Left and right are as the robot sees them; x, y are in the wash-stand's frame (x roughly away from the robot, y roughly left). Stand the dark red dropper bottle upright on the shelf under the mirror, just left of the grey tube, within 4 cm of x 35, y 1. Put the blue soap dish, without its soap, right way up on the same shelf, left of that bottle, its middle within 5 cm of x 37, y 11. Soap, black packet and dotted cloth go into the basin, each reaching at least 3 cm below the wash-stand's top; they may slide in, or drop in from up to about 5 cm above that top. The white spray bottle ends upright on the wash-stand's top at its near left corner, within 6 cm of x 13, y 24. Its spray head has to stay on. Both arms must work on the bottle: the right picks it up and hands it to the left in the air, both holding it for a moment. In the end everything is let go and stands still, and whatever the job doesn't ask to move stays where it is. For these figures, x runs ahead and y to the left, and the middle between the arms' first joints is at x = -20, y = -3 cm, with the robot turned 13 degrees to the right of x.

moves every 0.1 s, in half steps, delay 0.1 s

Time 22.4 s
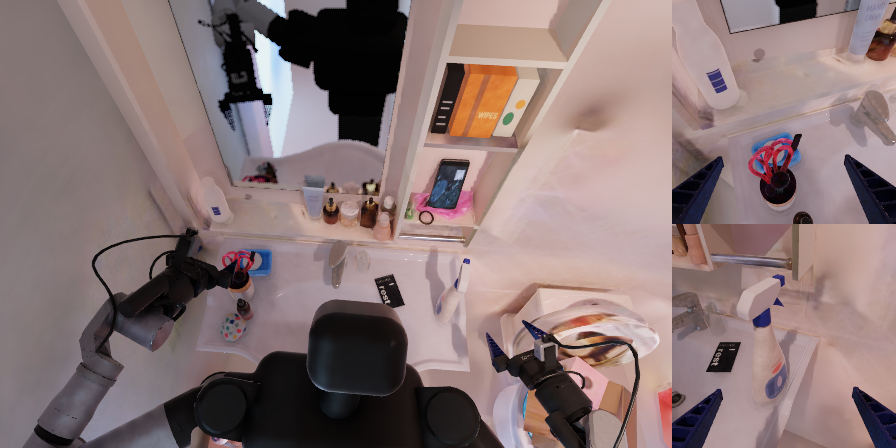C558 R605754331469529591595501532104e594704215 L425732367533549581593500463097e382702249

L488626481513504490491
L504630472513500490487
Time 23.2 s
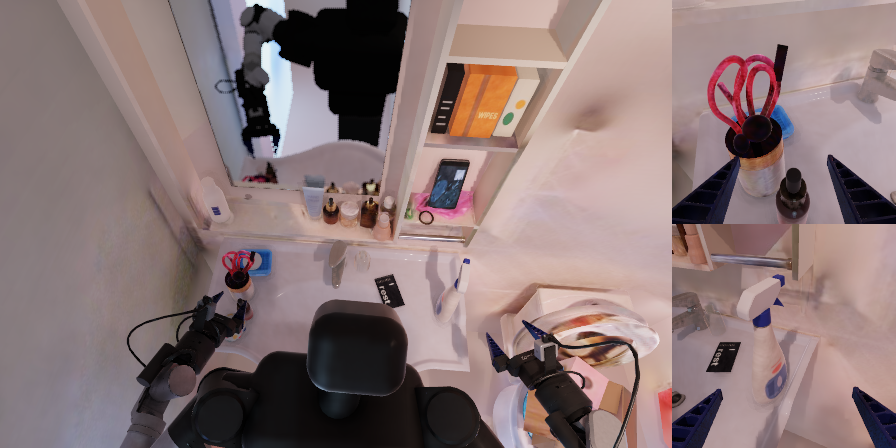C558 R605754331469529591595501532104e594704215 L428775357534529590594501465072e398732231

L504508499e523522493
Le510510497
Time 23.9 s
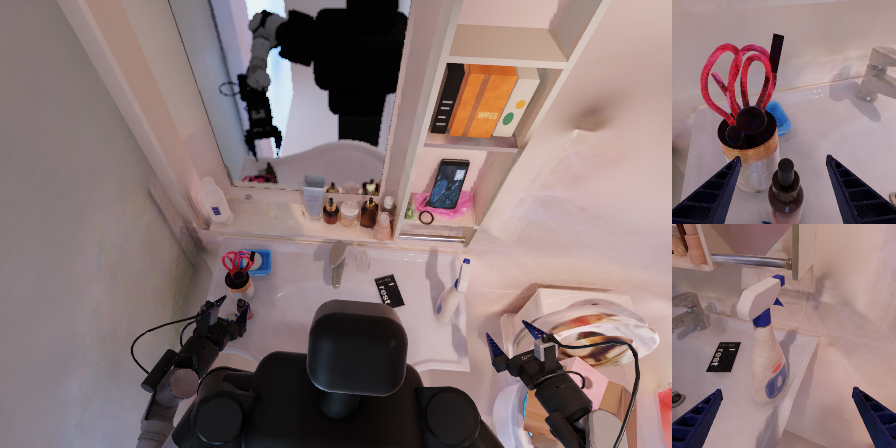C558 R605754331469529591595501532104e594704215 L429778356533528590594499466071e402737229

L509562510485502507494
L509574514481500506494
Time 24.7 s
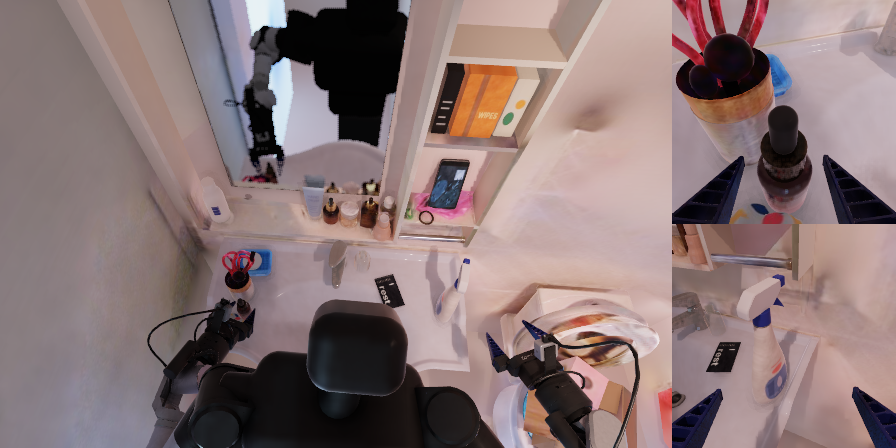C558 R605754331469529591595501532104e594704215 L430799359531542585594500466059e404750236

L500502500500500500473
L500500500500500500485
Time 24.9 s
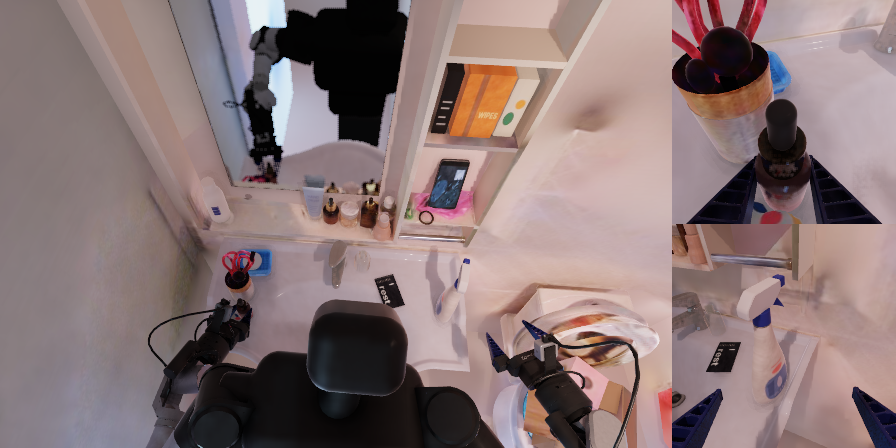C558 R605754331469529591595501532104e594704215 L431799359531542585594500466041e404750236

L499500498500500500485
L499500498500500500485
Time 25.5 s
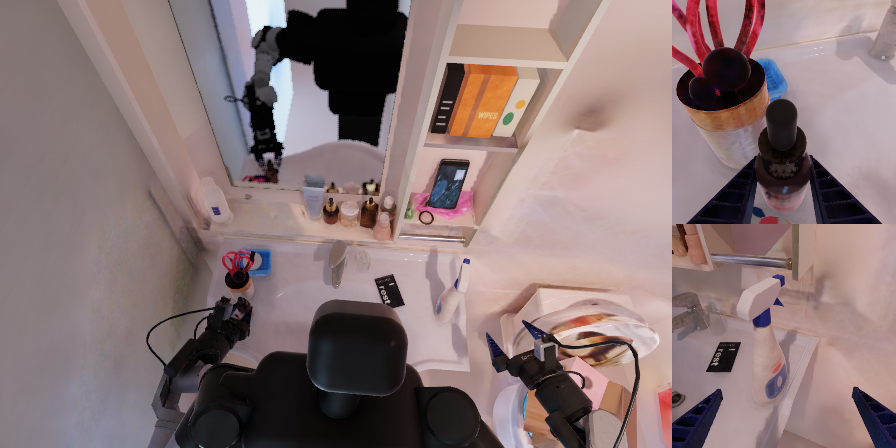C558 R605754331469529591595501532104e594704215 L432794359531543585594499466041e406750235

L513466500
L504486501
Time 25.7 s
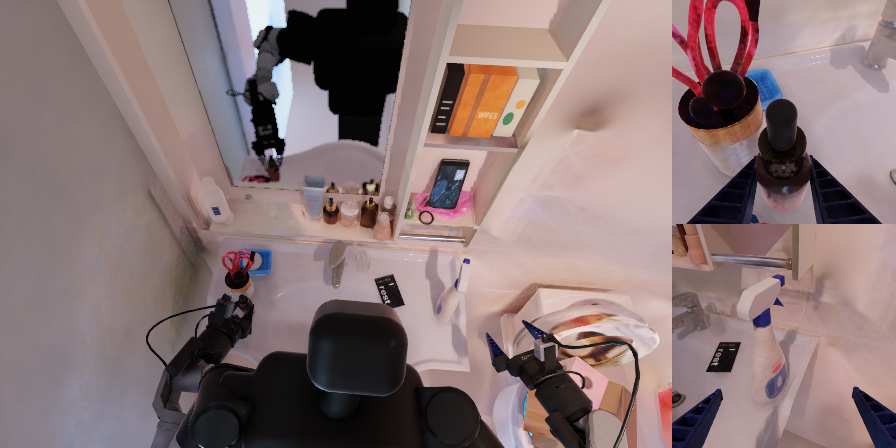C558 R605754331469529591595501532104e594704215 L434789359531542585594500466041e408750234

hold
hold
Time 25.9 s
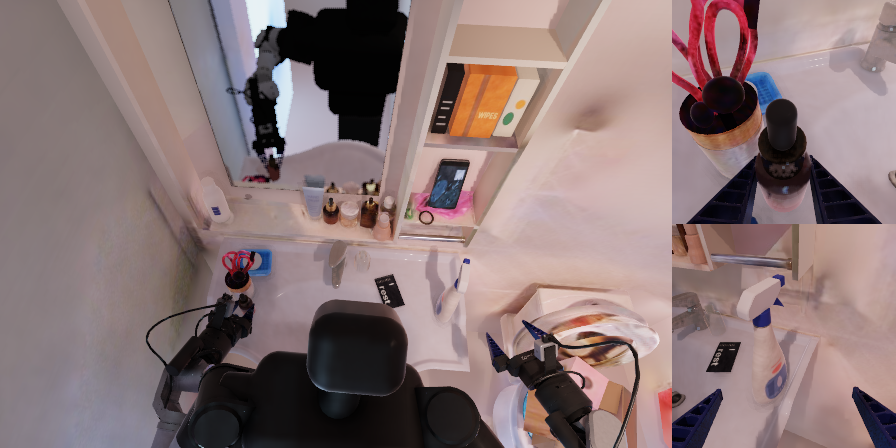C558 R605754331469529591595501532104e594704215 L434789359531542585594500466041e408751234

hold
L515488516497504499490
L530476530495508497490
L545452557494512495490
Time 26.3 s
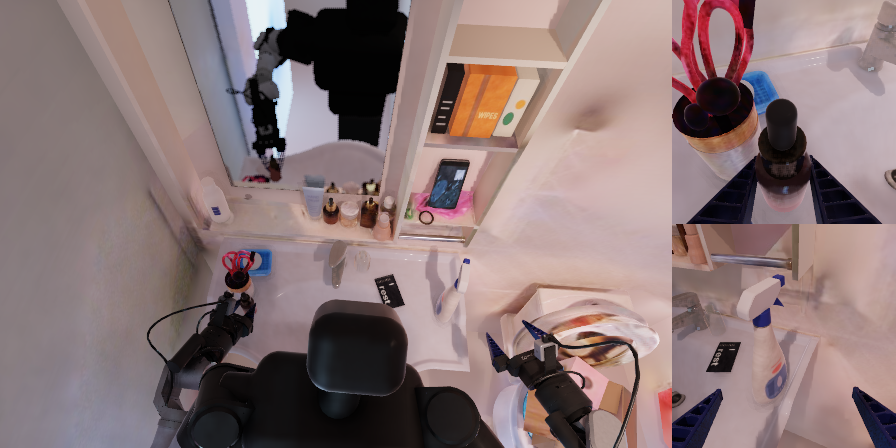C558 R605754331469529591595501532104e594704215 L436788360533544584593498464041e407753237

L554442571492514496490
L557418581496512499490
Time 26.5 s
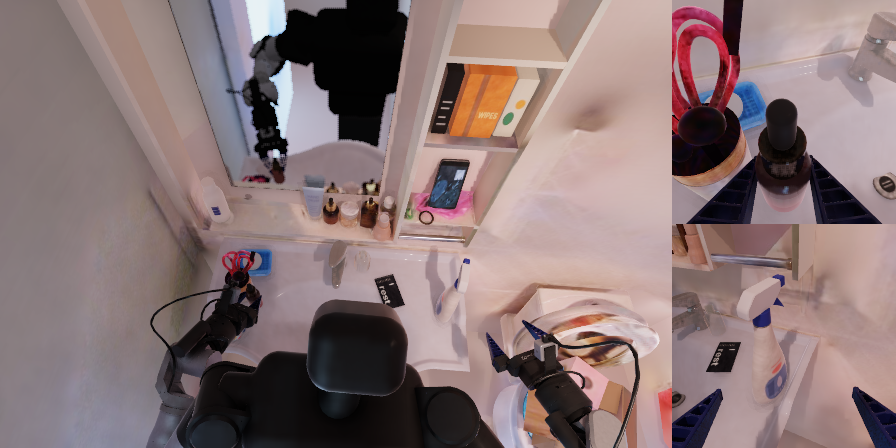C558 R605754331469529591595501532104e594704215 L441784366537547580592494461041e404758247

L556408579494510502490
L552394572495504504490
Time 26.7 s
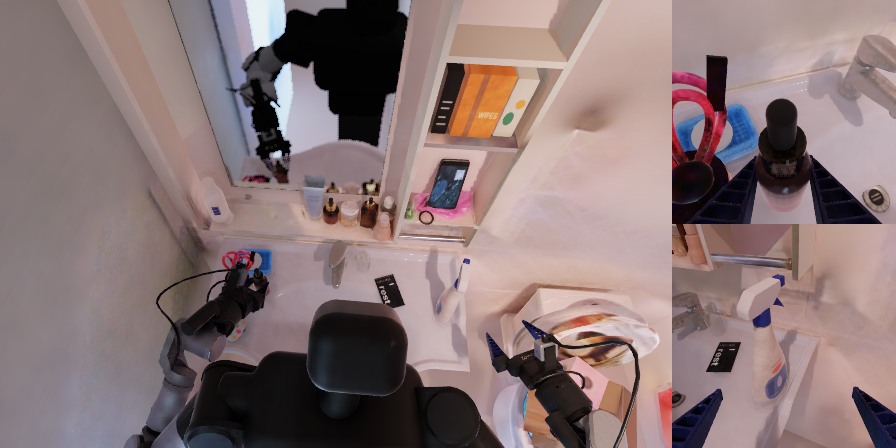C558 R605754331469529591595501532104e594704215 L447776374540549577590492458041e399762263

L547388563495498504490
L543380551499492504490
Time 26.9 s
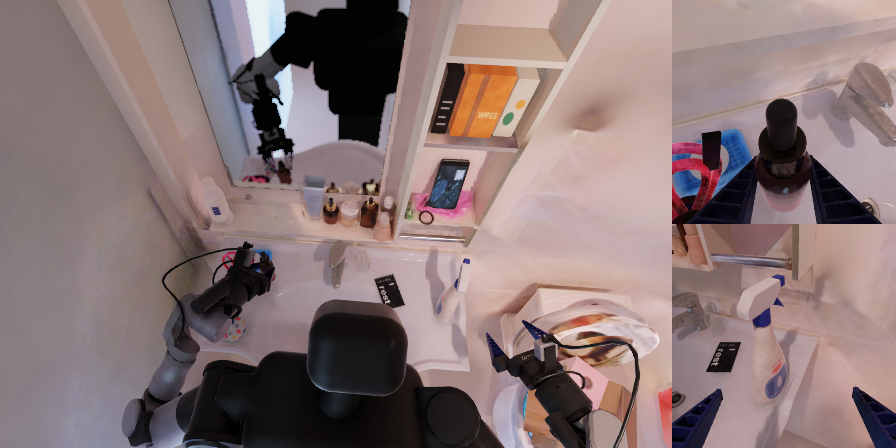C558 R605754331469529591595501532104e594704215 L451766380540552575591491458041e395760282

L540378546504488505490
L540382555508484506490
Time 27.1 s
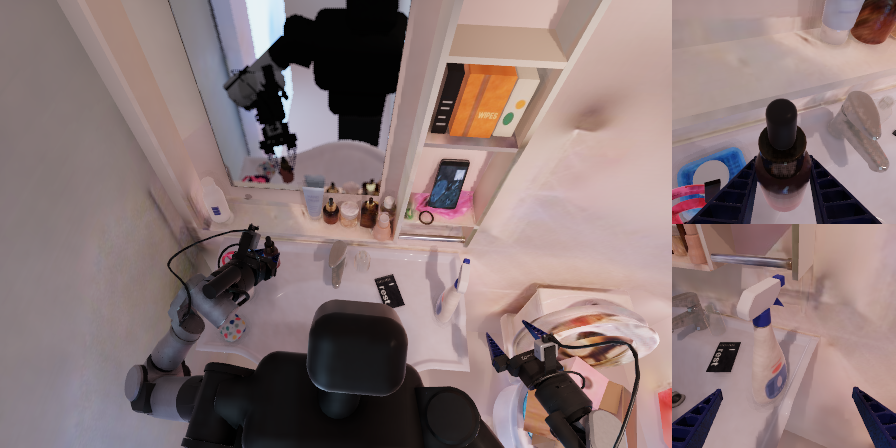C558 R605754331469529591595501532104e594704215 L455754385536553576592492462041e394755300

L541388565510480505490e523398640
L540428582514478504490e530418604
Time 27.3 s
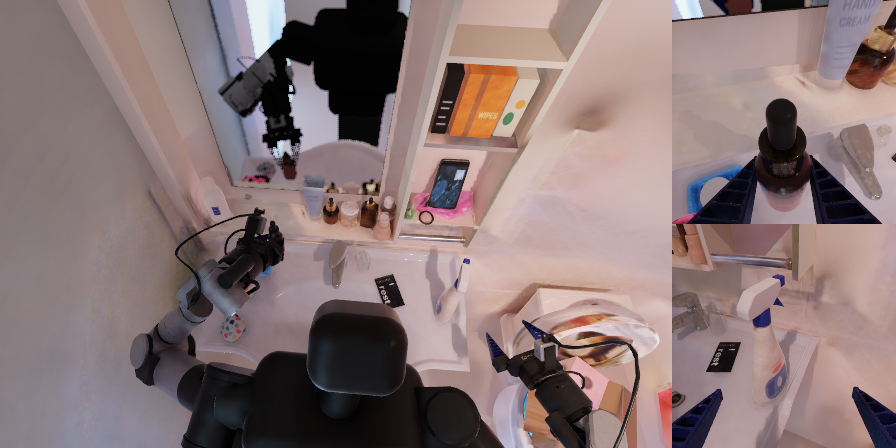C558 R605754331469529591595501532104e594704215 L459743391530552580595494469041e396747315

L535466598518478505490
L529508581511484503490
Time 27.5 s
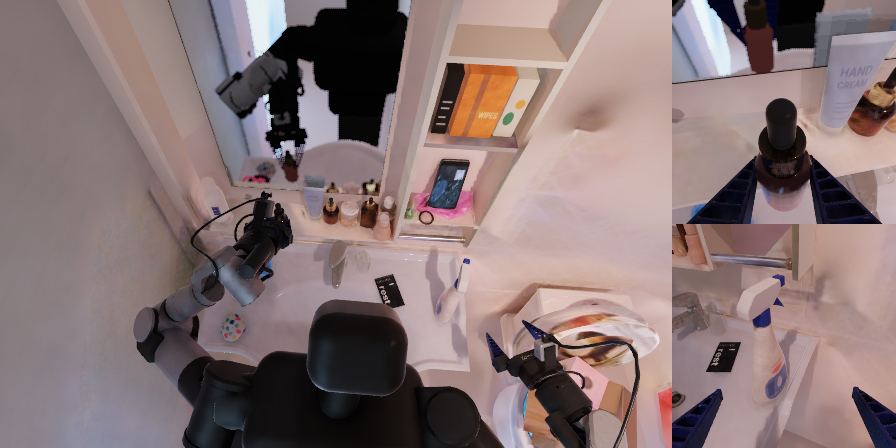C558 R605754331469529591595501532104e594704215 L463735401522547586597497477041e400740325

L523522562508488504490
L511532534503494503490
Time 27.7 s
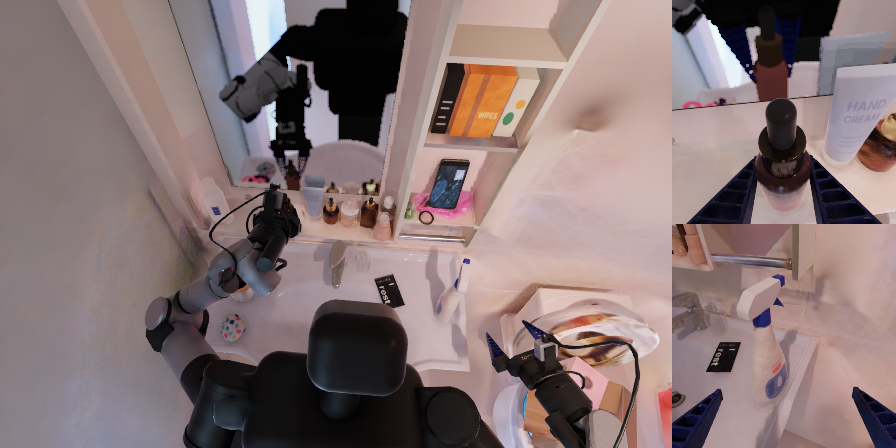C558 R605754331469529591595501532104e594704215 L465736408516543589598499483041e404740329

L507530515e498506494
L500520506e492500494
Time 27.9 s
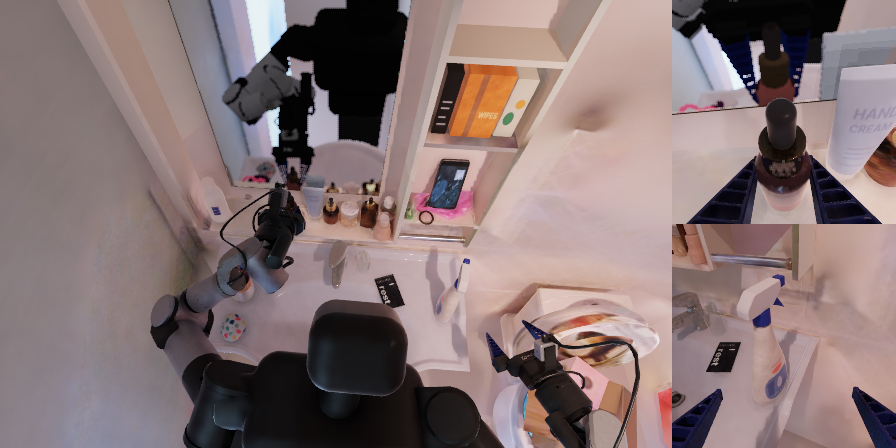C558 R605754331469529591595501532104e594704215 L467739411515542589599499483041e406741329

L497506503
hold
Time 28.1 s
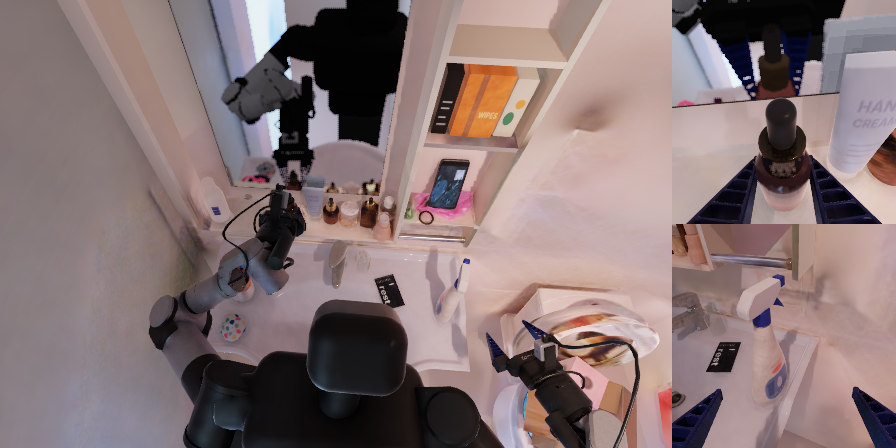C558 R605754331469529591595501532104e594704215 L467741412515543589599499483041e405741329

hold
L498500501500498500516
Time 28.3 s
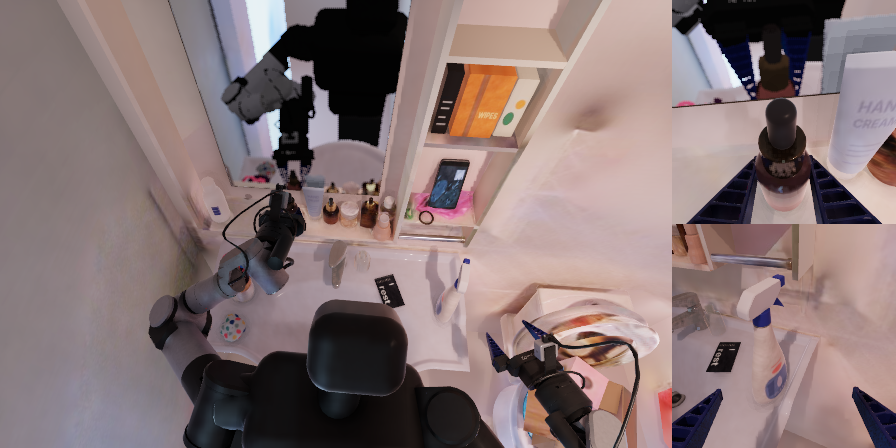C558 R605754331469529591595501532104e594704215 L467741412515543589599500484041e405741329

L498500501500498500516
L498500501500500500512
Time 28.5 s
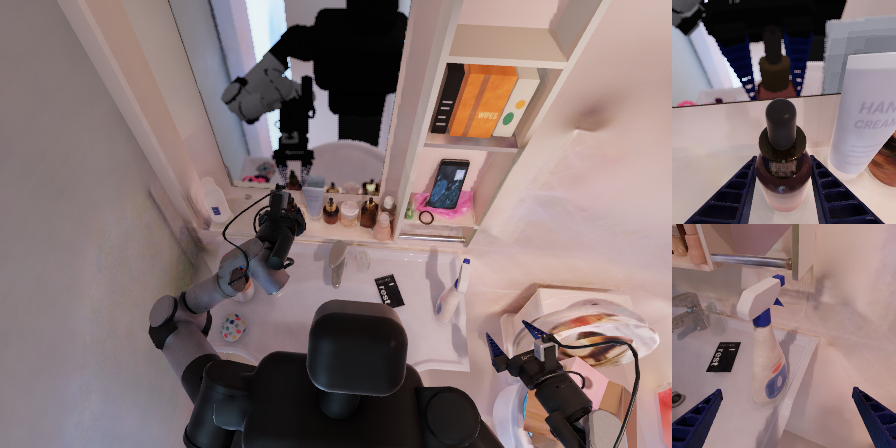C558 R605754331469529591595501532104e594704215 L467741412515542589599499484048e405741329

hold
L495490476
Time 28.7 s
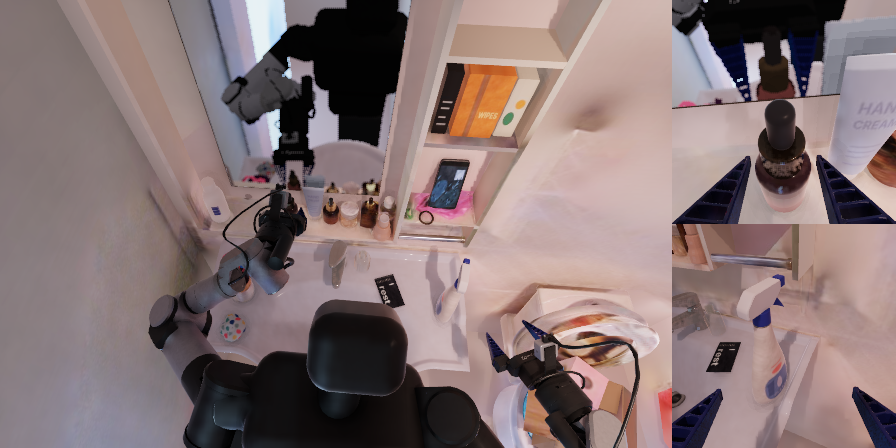C558 R605754331469529591595501532104e594704215 L467741412515542589599499484055e405741329

L492478454
L475484434494500494505
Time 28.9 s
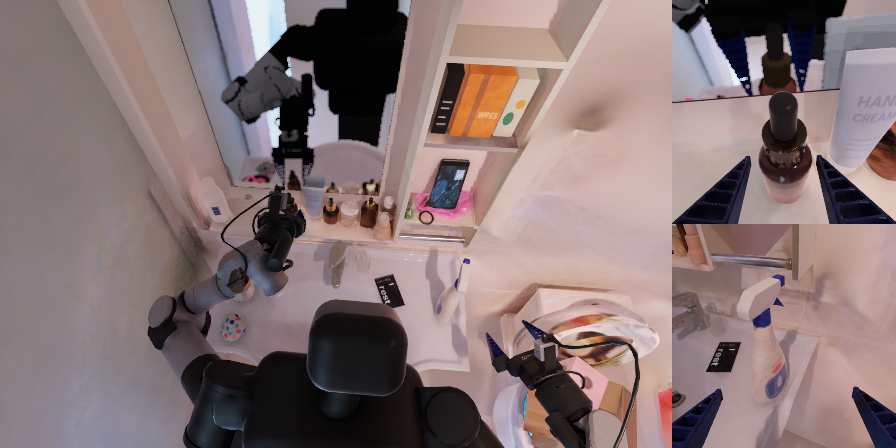C558 R605754331469529591595501532104e594704215 L466740409514543589599500484055e404740328

L458500425483500486505e441476460
L433526420475502481511e415480422
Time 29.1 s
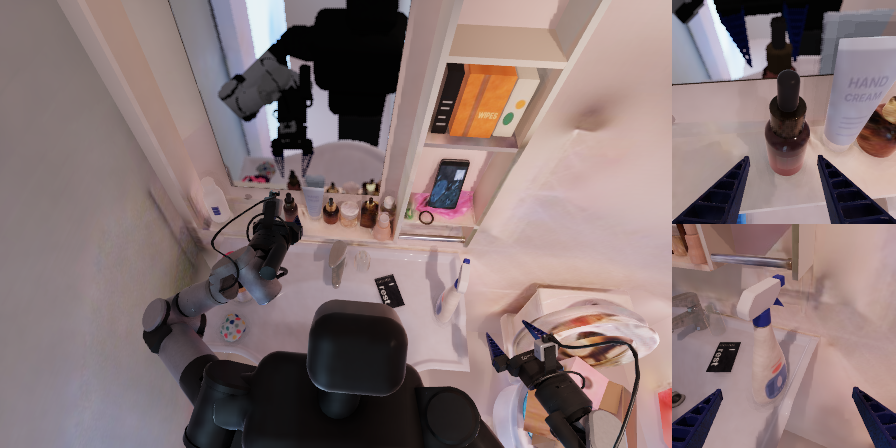C558 R605754331469529591595501532104e594704215 L463739401516547587599495484058e400739325

L418544419471504480509
L412566420475506487513
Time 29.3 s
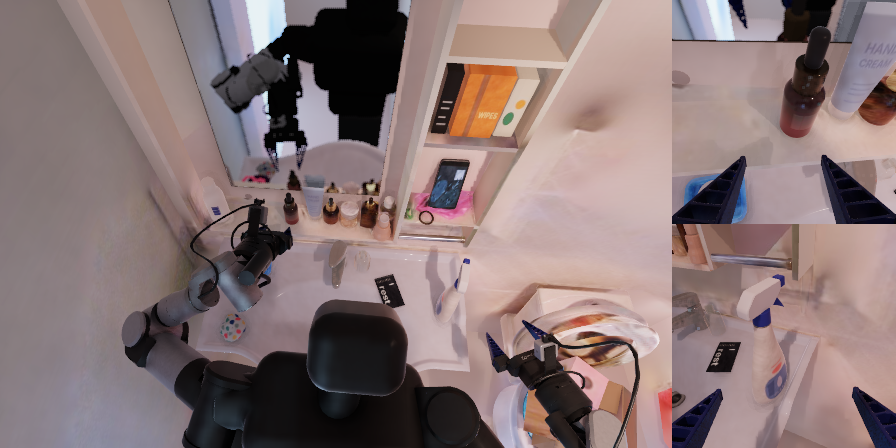C558 R605754331469529591595501532104e594704215 L457743392522554581598486483065e392738316

L414574426483508493509
L422588424484512501512
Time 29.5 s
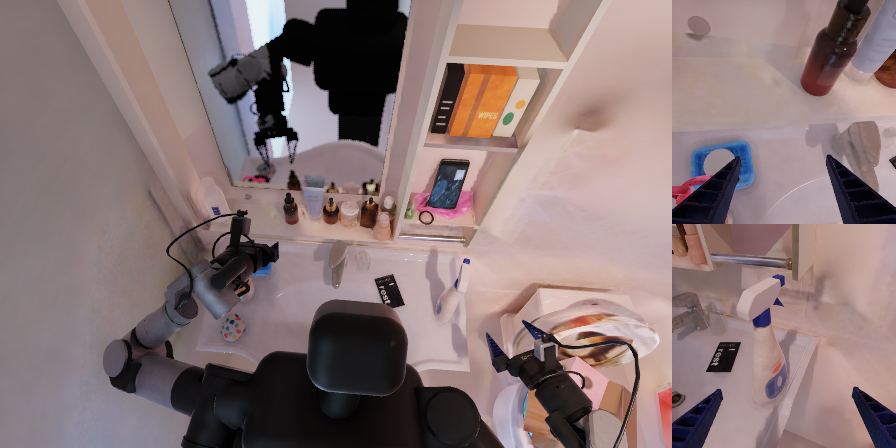C558 R605754331469529591595501532104e594704215 L448750385527559576596481480073e386741302

L426590425487516506508
L436592422489518512511
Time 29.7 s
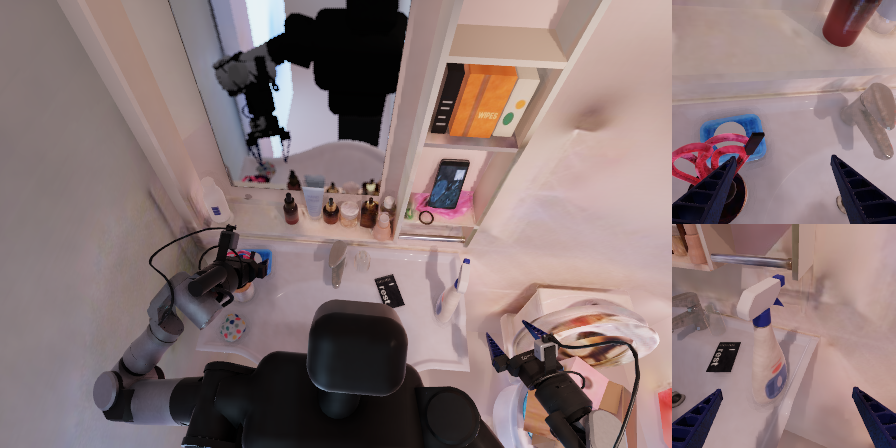C558 R605754331469529591595501532104e594704215 L441759377531563571595482475080e384745287

L437596419490518514507
L444594415492520515511e524498369
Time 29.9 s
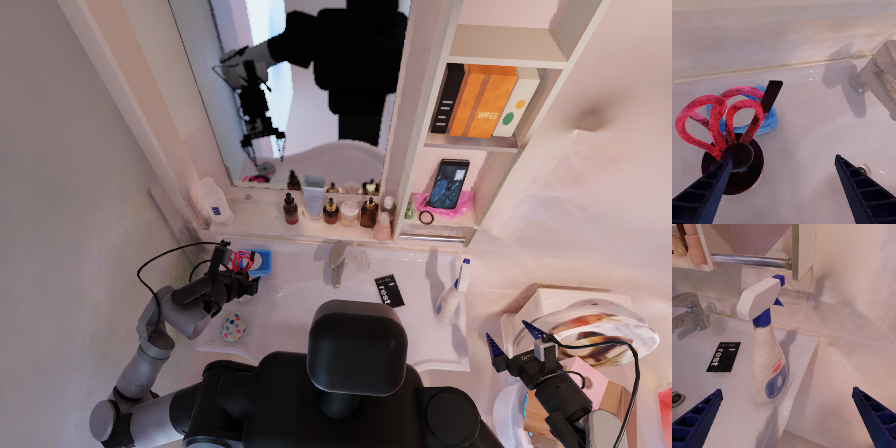C558 R605754331469529591595501532104e594704215 L435768369533567566594486468086e385748273

L445594412493518517507e530488373
L451588417493518517509
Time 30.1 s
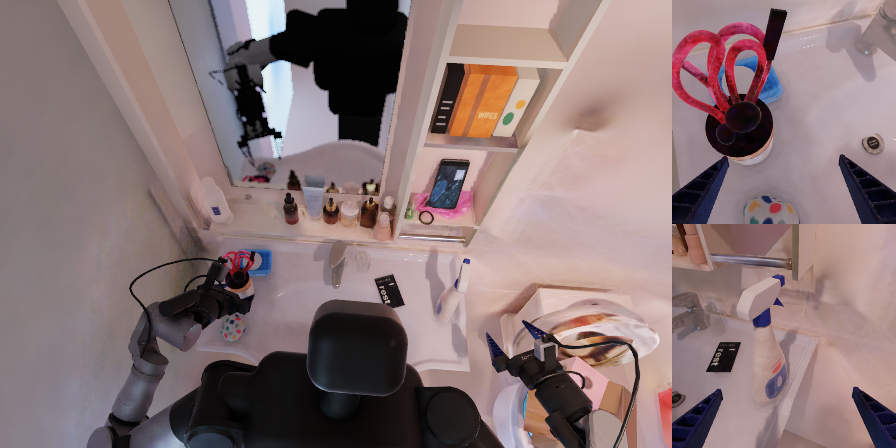C558 R605754331469529591595501532104e594704215 L429778360534571562591492460093e388748261

L457580421494518514506
L467558441497512509506
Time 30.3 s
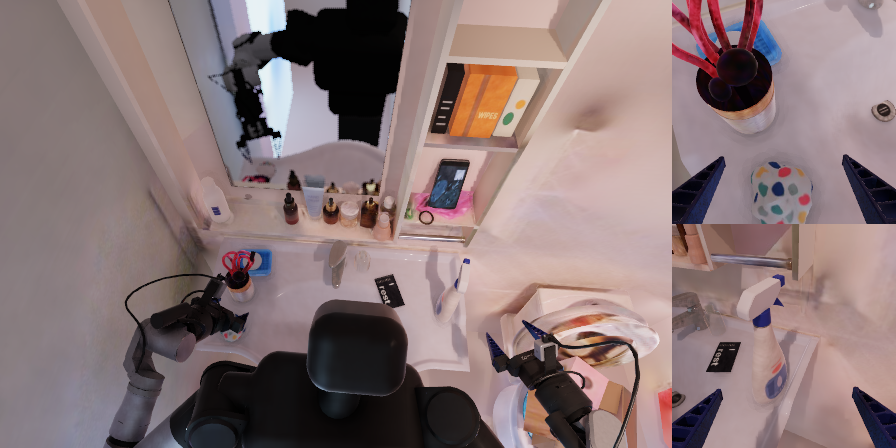C558 R605754331469529591595501532104e594704215 L425787352534574558588497453098e391747251

L476542455496506508500
L489522478
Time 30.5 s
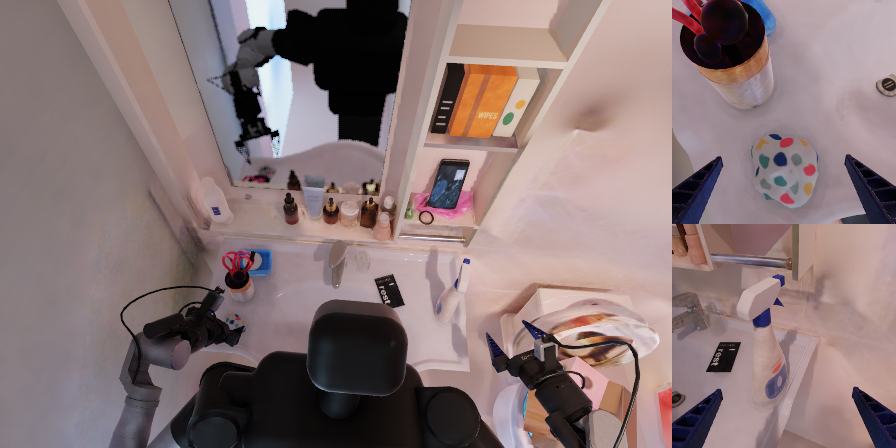C558 R605754331469529591595501532104e594704215 L422792346533576556586499449101e394746245

L498508492
hold
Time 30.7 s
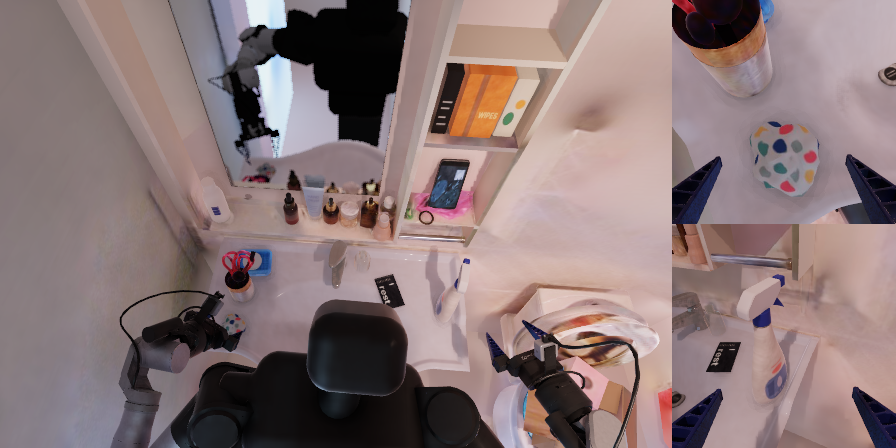C558 R605754331469529591595501532104e594704215 L421794344533577555586500449102e395745243

hold
L505520503
L508540506
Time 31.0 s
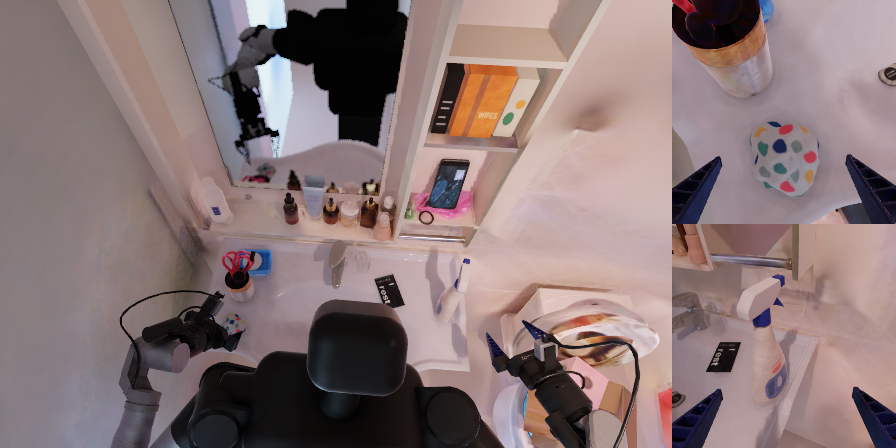C558 R605754331469529591595501532104e594704215 L421795344532577555586500449102e395746243

L510554505499500498494
L510558505501500497494
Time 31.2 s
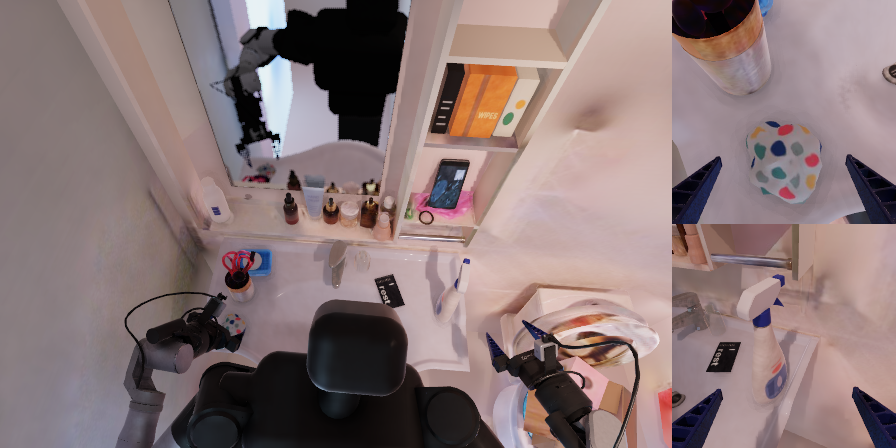C558 R605754331469529591595501532104e594704215 L421799345532577555586500449101e396748243

L508550504499500498492
L504542501499500498495
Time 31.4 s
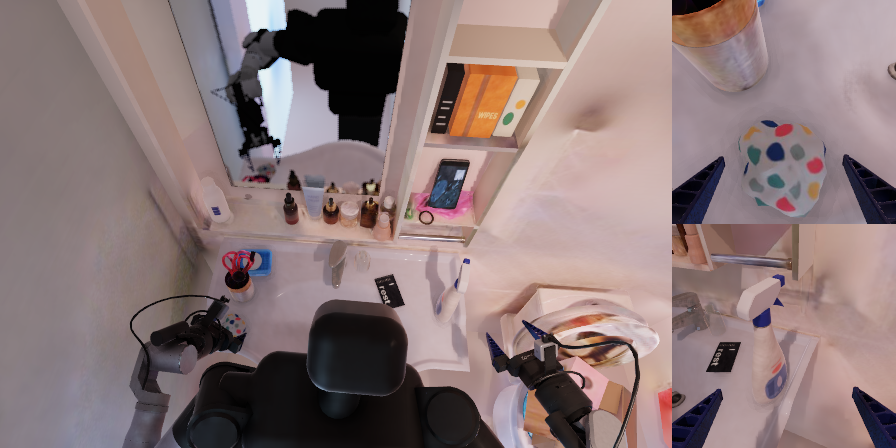C558 R605754331469529591595501532104e594704215 L422805345533577555586500449096e398750243

L503522501500500500460
L502508499499500498460
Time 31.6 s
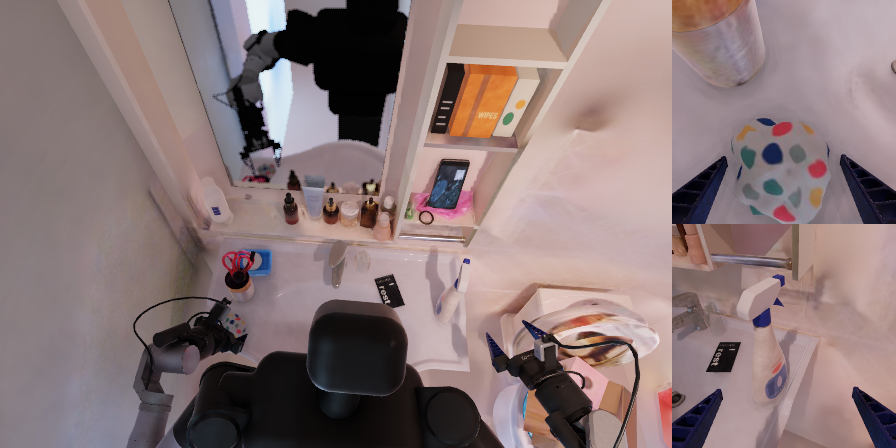C558 R605754331469529591595501532104e594704215 L422808346533577555586500449087e399751243

L503500501500500500460
L500500500500500500468
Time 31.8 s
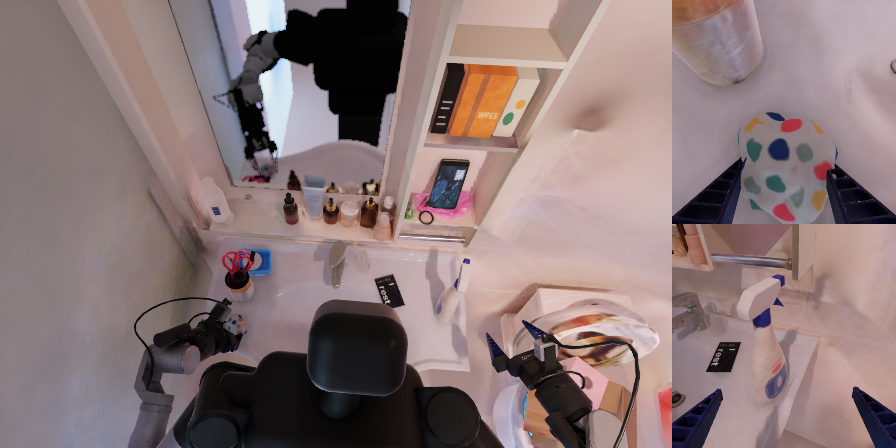C558 R605754331469529591595501532104e594704215 L423809346533576555586500449058e399751243

L502498499500500500478
L500500500500500500478
